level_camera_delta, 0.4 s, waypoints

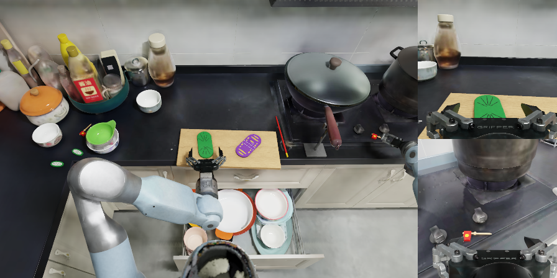R 745 810 563, 39 64 66, 86 1 -51, 104. L -12 830 550, -4 22 97, 100 0 4, 104. Camera 891, 0 82 58, 100 0 0

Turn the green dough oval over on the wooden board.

R448527529499500500433 L497539541500499500481
